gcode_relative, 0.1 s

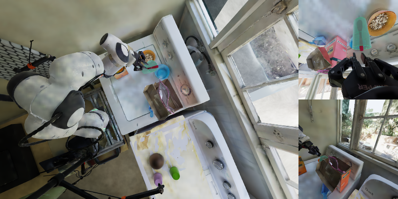R 458 206 206, 49 -38 -79, 62 79 0, 26. Camera 358 -79 1171, 3 7 -100, 92 -40 0

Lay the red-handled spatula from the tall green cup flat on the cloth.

G91 G1 X3.2 Y2.4 Z-0.5 A1.1 B1.8 C0.4 S26.0
